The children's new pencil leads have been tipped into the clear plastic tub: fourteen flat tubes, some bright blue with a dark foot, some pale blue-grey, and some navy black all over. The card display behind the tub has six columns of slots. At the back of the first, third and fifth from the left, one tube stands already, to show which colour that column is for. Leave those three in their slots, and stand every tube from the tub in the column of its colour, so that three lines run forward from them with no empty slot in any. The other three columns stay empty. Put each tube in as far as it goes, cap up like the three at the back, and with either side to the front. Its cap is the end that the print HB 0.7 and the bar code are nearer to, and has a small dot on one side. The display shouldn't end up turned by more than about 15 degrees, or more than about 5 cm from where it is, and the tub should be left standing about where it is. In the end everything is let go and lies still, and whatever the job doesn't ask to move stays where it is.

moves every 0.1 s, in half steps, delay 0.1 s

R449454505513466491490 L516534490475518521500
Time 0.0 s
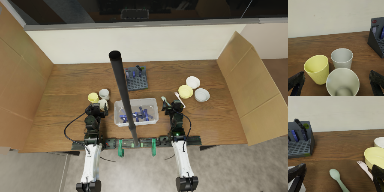C562 R547715358496514599600505503093 L420717353490516598599510508093

R401406509524430482490 L531566477447534544500
R375382523527406475478 L540554466437552555491
R369368532527394471482 L543518465446562554491
R388402547520398472474 L544494461452572546490
R411432558516404474482 L550492455454580538494
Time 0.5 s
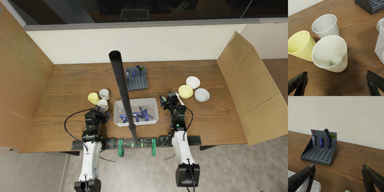C562 R534702364463507593593496537066 L424731347501551586595528483085

R448470560508428484482 L556478451458588525491
R476490557502450492490 L562466452463594514493
R488484530506470496495 L568442454473598496490
R493472515512482497500 L570424458480600482493
R497464503514490498500 L560404486495588469489
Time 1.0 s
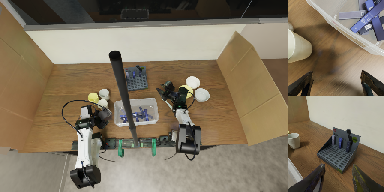C562 R525702378429514569569494572039 L434731330531585542565513425067

R500464504514496498500 L548390516507576461492
R503466508512498497500 L525402542516552466492
R505466509512498497500 L505418555520534472500
R504474506510500498500 L501448545520518481500
R503486503 L503468528517512488500
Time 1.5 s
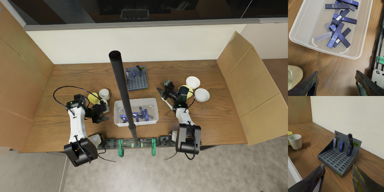C562 R524699378427512567567491574039 L439716330558580519537495407054

R502494501 L507480514512506492500
R502494501 L505480513511502494500
R500496500 L503482512510500493500
R500496500 L503482512507500494500
L502486510506500496500
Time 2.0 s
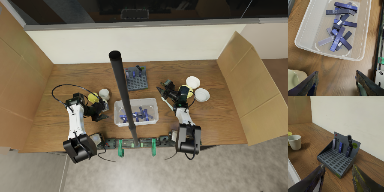C562 R524698379427511568567489574039 L439714333561577519532498405054

L502492505
hold
hold
hold
hold
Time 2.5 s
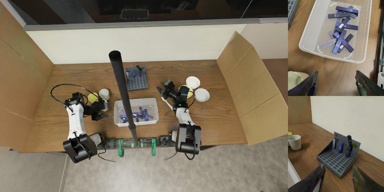C562 R524698379427511568567489574039 L439712334563575521532500405054

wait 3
R516502494500494500500 L495512506468476507500
R530502487500486500500 L488524512438452515500
R548502496500492500500 L498530523422438526500
R554508503497498501500 L506532534420434535500
R534512503 L518530542429428544500
R512514499495496502500 L524530549437424550500
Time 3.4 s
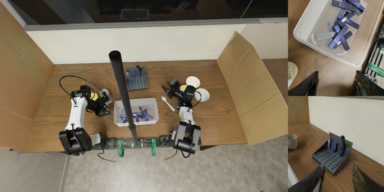C562 R534695379428509569568486572039 L442715339552586504552472419054

R497514497495494502500 L536530552451418554500
R496516498494496504500 L545532556464414558500
R498516499494496504500 L560530556479410559495
R498518499492498503500 L571528557491406558495
R498514499495498502500 L585528550505404551500
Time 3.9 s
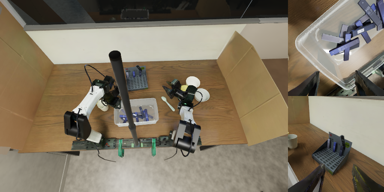C562 R535695379428509568567486573039 L453719347526596493583474451052

R499510497 L595530546517404545500
R501508498 L606530534527410537500
R501506498 L613530528534414531500
R501506498 L614530515539420520500
R500504500 L615530509543424511500
